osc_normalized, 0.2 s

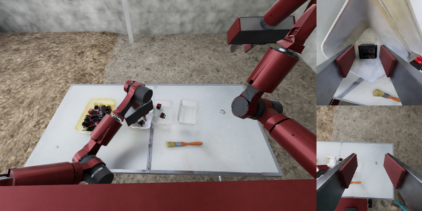R 614 -312 430, 53 0 -85, -1 -100 0, 47. L 551 103 38, 6 -3 -100, 63 -78 6, 43. Base. Head 0 50. Camera 95 -3 748, 62 1 -78, -2 -100 -2

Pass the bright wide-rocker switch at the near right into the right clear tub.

[0.000, 0.000, 0.000, 0.000, 0.000, 0.000, -0.01, -0.005, 0.014, 0.129, 0.005, 0.001, 0.002, 0.11, 0.000, 0.000, 0.000, 0.000, 0.000]
